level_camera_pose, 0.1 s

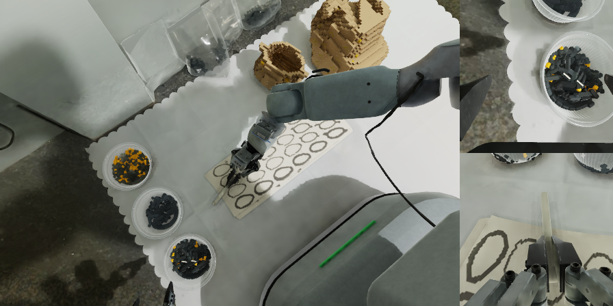R -4 756 75, -49 58 -65, -79 1 61, 8. L -184 668 -191, -4 80 60, 84 -30 45, 101. Camera 790, 0 97 23, 100 0 0
R499689269451558435421501561008 L454667202496580560584470545101

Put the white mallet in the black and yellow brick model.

R498687268450557434420500561000
